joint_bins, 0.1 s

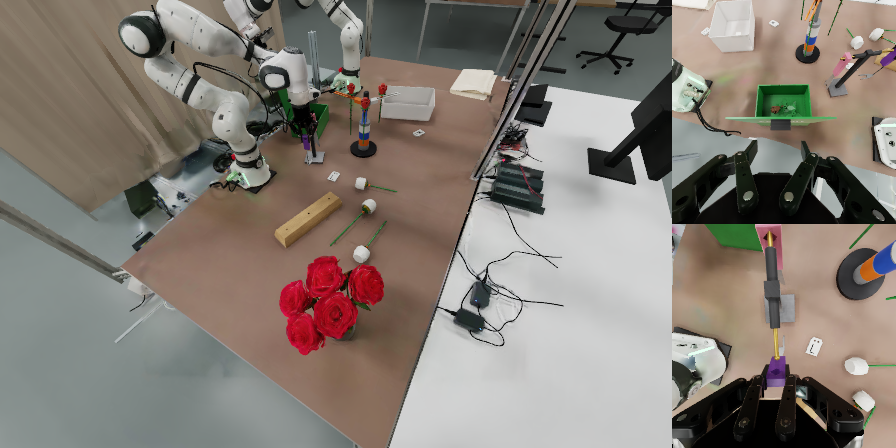R joints 29 -45 10 -170 6 124 -79, 226 -357 207, 2 -5 -100, 92 39 0, 29. L joints 12 -43 -109 -86 -16 91 -109, -169 -47 309, 42 10 -90, 24 -97 0, 72. Camera 871 -1132 882, -33 50 -80, 86 50 -5

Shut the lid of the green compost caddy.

128 129 129 129 129 129 128 0 126 128 129 121 128 133 129 211
